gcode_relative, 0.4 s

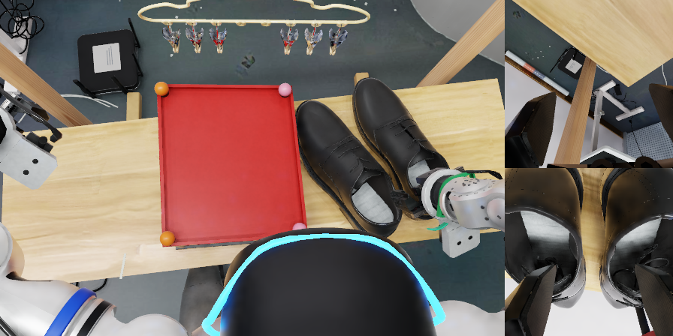R 204 -216 117, 24 11 -97, -39 92 1, 61. L 287 371 184, 22 2 -97, -73 66 -15, 76. Camera 96 43 794, 22 -1 -98, -3 -100 0

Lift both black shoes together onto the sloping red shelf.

T1 G91 G1 X3.9 Y3.8 Z-10.8 A0.1 B0.0 C0.3 S61.8
T2 G91 G1 X0.3 Y-0.3 Z0.1 A-0.1 B-0.1 C-0.2 S77.0
